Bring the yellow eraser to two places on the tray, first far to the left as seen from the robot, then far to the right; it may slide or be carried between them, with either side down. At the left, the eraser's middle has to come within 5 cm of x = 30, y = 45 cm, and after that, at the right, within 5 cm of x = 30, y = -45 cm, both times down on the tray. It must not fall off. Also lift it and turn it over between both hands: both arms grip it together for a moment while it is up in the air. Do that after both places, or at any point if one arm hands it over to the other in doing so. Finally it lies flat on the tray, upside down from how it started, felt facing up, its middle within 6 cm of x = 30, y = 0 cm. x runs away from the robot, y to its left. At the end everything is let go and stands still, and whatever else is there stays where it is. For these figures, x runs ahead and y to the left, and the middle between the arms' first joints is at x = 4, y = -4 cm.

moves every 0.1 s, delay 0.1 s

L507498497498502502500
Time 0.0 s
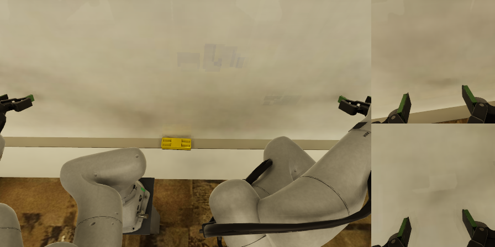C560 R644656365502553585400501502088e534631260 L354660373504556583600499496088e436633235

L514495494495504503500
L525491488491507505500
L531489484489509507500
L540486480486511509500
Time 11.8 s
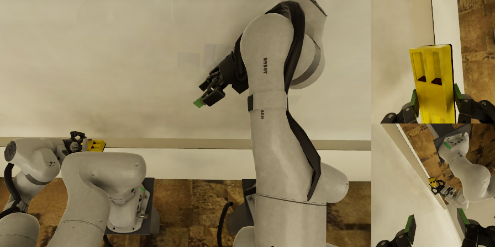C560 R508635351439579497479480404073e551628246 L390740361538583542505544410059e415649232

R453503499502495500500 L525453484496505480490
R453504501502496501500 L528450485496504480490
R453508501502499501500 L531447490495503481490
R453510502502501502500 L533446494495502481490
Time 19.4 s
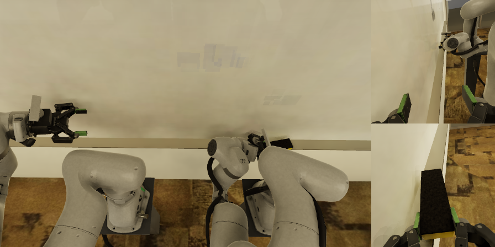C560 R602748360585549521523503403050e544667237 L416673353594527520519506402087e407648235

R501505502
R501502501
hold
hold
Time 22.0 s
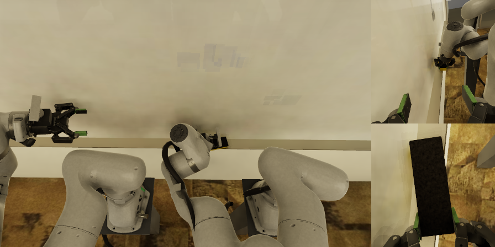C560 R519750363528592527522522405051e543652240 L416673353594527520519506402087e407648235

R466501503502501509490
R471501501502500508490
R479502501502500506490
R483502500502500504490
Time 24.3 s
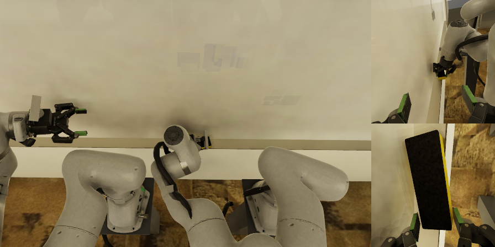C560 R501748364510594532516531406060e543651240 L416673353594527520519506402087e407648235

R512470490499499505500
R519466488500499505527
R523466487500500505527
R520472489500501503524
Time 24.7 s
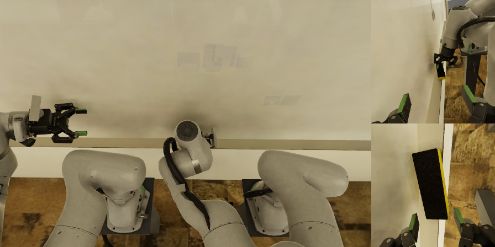C560 R506736360502595532514532406068e553645236 L416673353594527520519506402087e407648235

R515477491499501503514
R509485496500500502505
R508490498
R504496498
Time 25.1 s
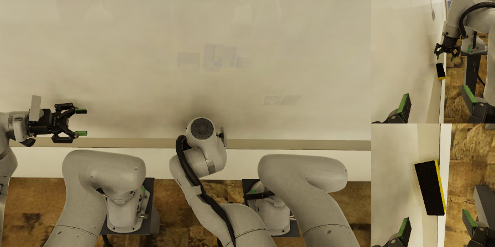C560 R512728357498595532512532406087e564642232 L416673353594527520519506402087e407648235

R501498499
hold
hold
hold
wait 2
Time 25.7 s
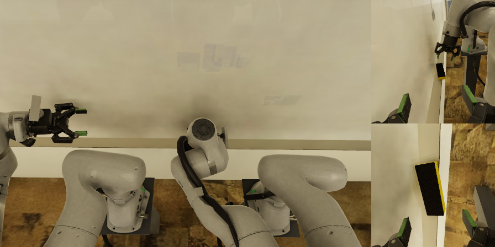C560 R513727357498594533513533406087e566642232 L416673353594527520519506402087e407648235

hold
hold
hold
hold
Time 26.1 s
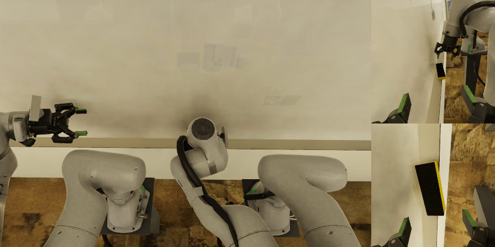C560 R513727357498595533513532406087e566642232 L416673353594527520519506402087e407648235

hold
hold
hold
hold
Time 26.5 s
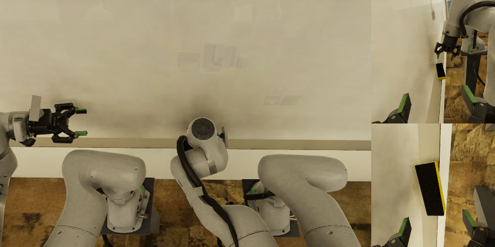C560 R513727357498595533513532406087e566642232 L416673353594527520519506402087e407648235

hold
hold
hold
hold
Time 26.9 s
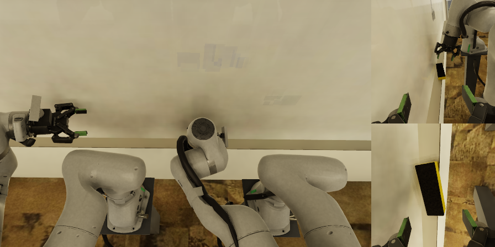C560 R513727357498595533513532406087e566642232 L416673353594527520519506402087e407648235

done
